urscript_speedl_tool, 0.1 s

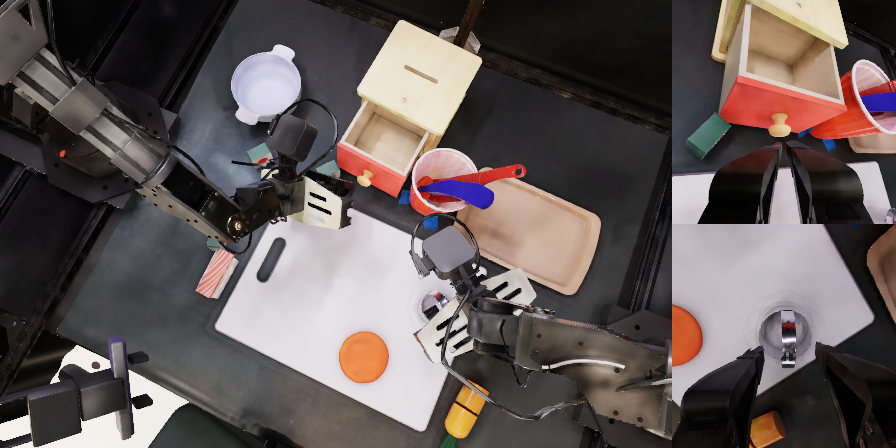R 157 627 31, -12 97 21, 85 0 52, 40. L 19 632 208, 67 59 44, 74 -50 -45, 2. Camera 717, 0 97 23, 100 0 0

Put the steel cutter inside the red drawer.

speedl(in_tool([-0.002, 0.002, 0.007, 0.00, 0.00, 0.00]), a=5) # right
rq_move(64) # right
speedl(in_tool([0.000, 0.000, 0.000, 0.00, 0.00, 0.00]), a=5) # left
rq_move(247) # left
